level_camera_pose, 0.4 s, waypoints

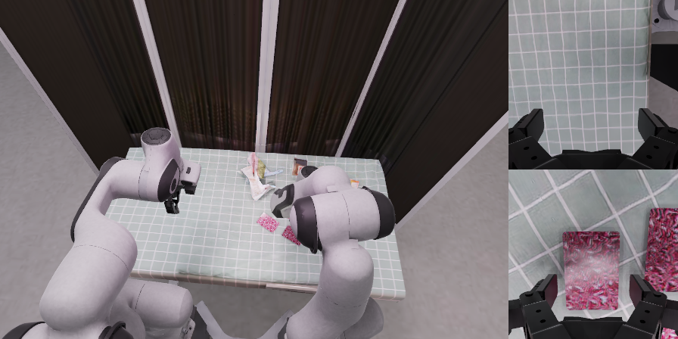R 221 1196 587, 1 100 1, -54 2 -84, 66. L -221 912 498, 0 100 2, -13 2 -99, 85. Camera 1227, 2 83 56, 100 -3 0
R555799397501600501446502416066 L445728374500600502487502401085

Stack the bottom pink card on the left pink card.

R556799397500600500448500415066
